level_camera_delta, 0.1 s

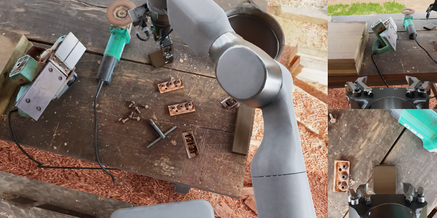R -7 840 548, -1 100 2, -39 -2 92, 76. L -474 731 113, 20 59 78, 97 2 -26, 88. Camera 885, 0 93 37, 100 0 0

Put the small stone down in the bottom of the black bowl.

R502524501500501500501
